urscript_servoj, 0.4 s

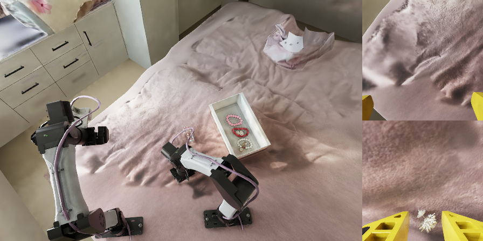R joints 42 93 52 -50 0 15, 188 -58 23, -1 -1 -100, 46 -89 0, 31. L joints 14 78 101 -84 6 12, 280 281 306, 48 1 -88, 1 -100 -1, 94. Camera -117 -39 979, 54 -3 -84, -8 -100 -2
servoj([0.7417, 1.6199, 0.9113, -0.8727, 0.0005, 0.2584]) # right
rq_move(170) # right
servoj([0.2404, 1.3699, 1.7569, -1.4671, 0.0973, 0.2007]) # left
rq_move(0) # left

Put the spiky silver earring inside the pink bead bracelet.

rq_move(198) # right
